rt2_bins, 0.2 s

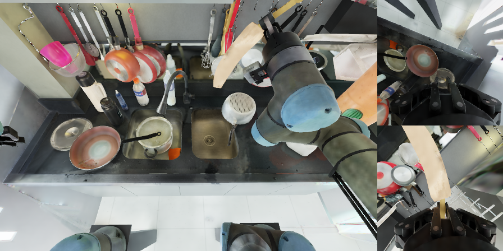R 536 -224 578, 100 -5 6, -1 72 69, 16. L 333 612 267, 32 -2 -95, -34 93 -14, 26. Camera 79 0 758, 55 -2 -83, -1 -100 2

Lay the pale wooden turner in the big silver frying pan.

0 127 129 128 131 131 128 255 128 128 128 128 128 128 179
